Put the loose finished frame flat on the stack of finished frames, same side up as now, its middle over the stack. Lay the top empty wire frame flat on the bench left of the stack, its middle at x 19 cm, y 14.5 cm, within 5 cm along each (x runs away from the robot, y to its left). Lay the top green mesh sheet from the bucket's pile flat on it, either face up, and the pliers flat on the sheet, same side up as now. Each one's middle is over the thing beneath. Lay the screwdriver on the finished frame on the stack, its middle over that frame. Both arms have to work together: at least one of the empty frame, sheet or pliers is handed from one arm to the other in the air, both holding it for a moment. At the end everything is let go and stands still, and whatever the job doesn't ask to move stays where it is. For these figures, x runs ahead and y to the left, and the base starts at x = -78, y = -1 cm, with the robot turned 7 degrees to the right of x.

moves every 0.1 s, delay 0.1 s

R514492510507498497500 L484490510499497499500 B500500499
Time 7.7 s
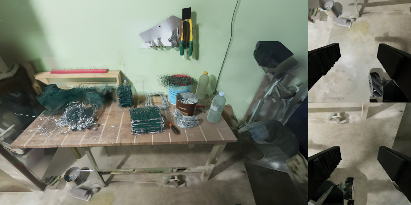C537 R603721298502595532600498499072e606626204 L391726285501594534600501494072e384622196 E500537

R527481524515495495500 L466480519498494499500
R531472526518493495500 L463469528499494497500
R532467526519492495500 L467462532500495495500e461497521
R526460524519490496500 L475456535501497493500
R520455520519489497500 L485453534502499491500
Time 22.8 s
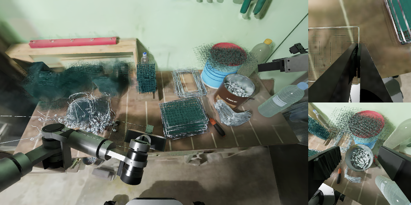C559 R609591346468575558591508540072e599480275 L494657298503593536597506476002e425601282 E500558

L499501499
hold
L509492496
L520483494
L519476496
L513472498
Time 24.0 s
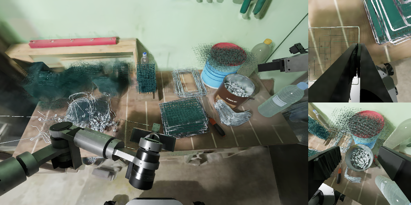C559 R609591346468575558591508540072e604481275 L501647295502594535597506477002e433596283 E500558

R489514484498506517462 L503458500500507500499
R486514479497509528488 L509453502500519499499
R483511477496512536500 L514454503500531500499
R487514479495513539500 L513466507500538500499
R490516483495513539500 L512477509500544499499
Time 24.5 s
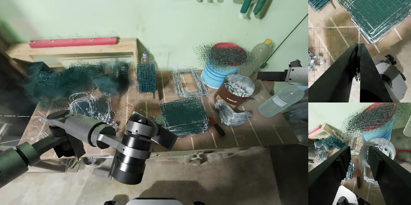C559 R602598335442553563578559522034e633492275 L506625296517594530575507434002e432588289 E500558

R499518491494513538500 L507486511500544499499
R506518498495513538500 L506492512500543500499
R513516506495514538500 L504496512500542500499
R513513509494512534500 L504498512500541500499
R514509506497508520500 L501499508500521500499
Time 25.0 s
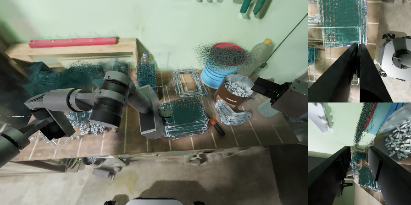C559 R603605336434512574521598503034e666525271 L510621301534594506497508400002e421581298 E500558

R511508508498506514500 L501500507499520500499
R506508513497506517500 L502501509500535500499
R502507508497503509500 L501501512500537499499
R500506500 L501502510499537500499
L501504509500536500499
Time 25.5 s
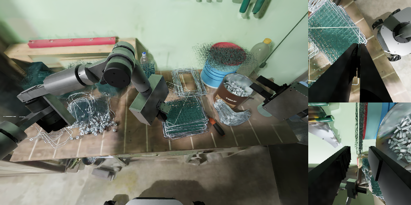C559 R606607340439501579502600500034e665537275 L510622305532594486441507420002e423575300 E500558

L503504508500537500499
L502507508500534500500
L502508507500532500500
L501512506499524501500
L502513503500516500500
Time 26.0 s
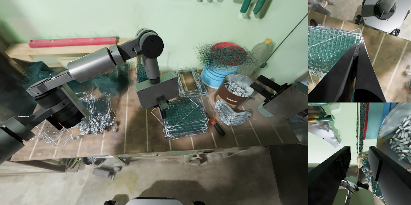C559 R606606340439501579501600500034e665537275 L511627310517594470405508470000e436567297 E500558

L501513501500509500500
L501513501500504500500
L501508501500502500514
L500502500500500501512
hold
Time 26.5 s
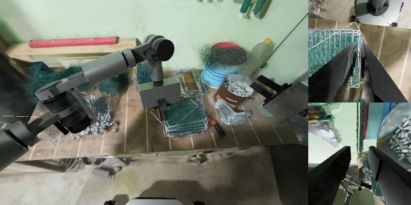C559 R606606340439501579501600500034e665537275 L511632310514594468402508480013e442566294 E500558

hold
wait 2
L500496500
L500492500
L500491499503487492500
L499493498507475485500
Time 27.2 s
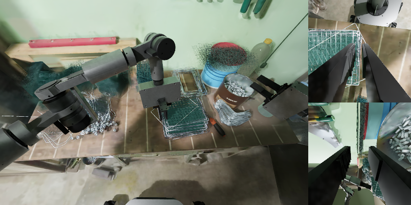C559 R607606340439501579501600500034e665537275 L513628309520594472405512472012e436570295 E500558

L491497495509471482500e416552508
L489500491509471482500
L486502487505483489500
L484506484501493496500
L492503492501497499500
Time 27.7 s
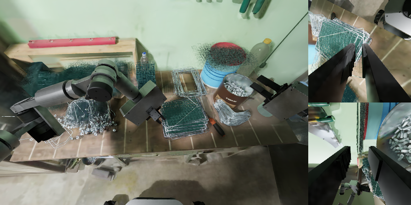C559 R606606340439501579501600500034e665537275 L507628305549587497429538440012e407588297 E500558

L497502498
hold
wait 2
L502505502
L504510504
L503509503
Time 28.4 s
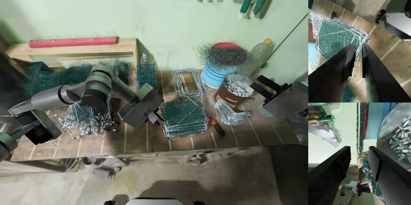C559 R606606340439501579501600500034e665537275 L508629306549587498430538440012e405590296 E500558

L502507501
L501505501
L501504501
L501502500500500499488
L500501500499500500488
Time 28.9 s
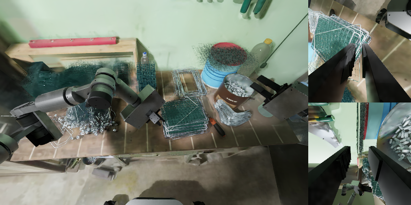C559 R606606340439501579501600500034e665537275 L509632306550587498430539440002e405591295 E500558

hold
hold
hold
hold
L500492500
L500484500
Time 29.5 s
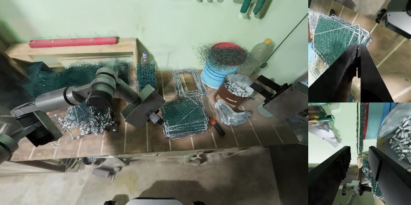C559 R606606340439501579501600500034e665537275 L508631306549587497429537440002e405591295 E500558

L500489500
L501497500
hold
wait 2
L501499504501509499499
L502499508501517499499
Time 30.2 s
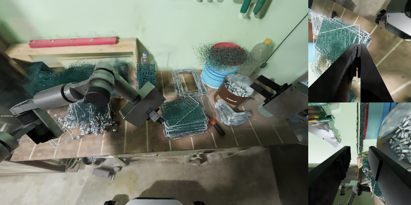C559 R606606340439501579501600500034e665537275 L508629306549587494425538445002e407588297 E500558

L502499511500520500499
L502500511500522500499
L503501508500519500499
L503503505500517500499
L502505504500511500499
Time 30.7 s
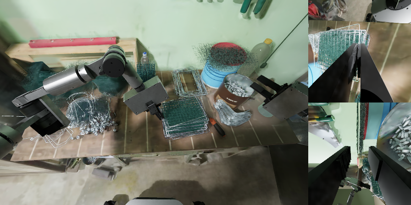C559 R606606340439501579501600500034e665537275 L509629311544587477411539477002e413582299 E500558

L501507504500504500499
L501505501500501500514
L500502500500500500512
hold
hold
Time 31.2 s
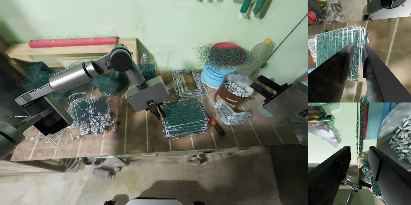C559 R606606340439501579501600500034e665537275 L510631312543587475410539480014e414582300 E500558

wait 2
R493499507 L502487499503497497500
R487497514 L503475499505494494500
R487496516 L505475498512488485526
R488497515 L508477496518481478526
R490499512 L503484493517482480500
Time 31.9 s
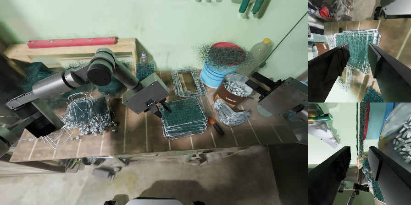C559 R601606345439502579501600498034e664537277 L513619311564577502426562473040e403589295 E500558

R492500509 L503487493517483481500
R496500505501500500466 L503489491515485483500e486546458
R499499501501500500466 L502490489513486484500e495546452
R500500500500500500494 L503488489512486484500
L501488488512487485500
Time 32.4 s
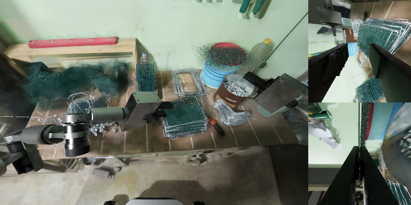C559 R599605348439501579501600500001e663538278 L514611309578545543460589478040e393611274 E500558

L499487488512486485500
L497488487511487486500
R501493499 L496489487511487486500
R502486497 L495488488511487486500e507517430
R504483495 L496492490509490490500e508510445
